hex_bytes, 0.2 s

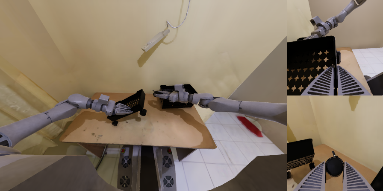R 119 463 541, -81 28 52, 57 18 80, 44. L -92 463 358, 95 30 1, -1 8 -100, 6. Base. Camera 670, 0 67 75, 100 0 0

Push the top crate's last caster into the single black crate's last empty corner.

72C6F08BB7F796088DCD3800800800800800800FFF800800800
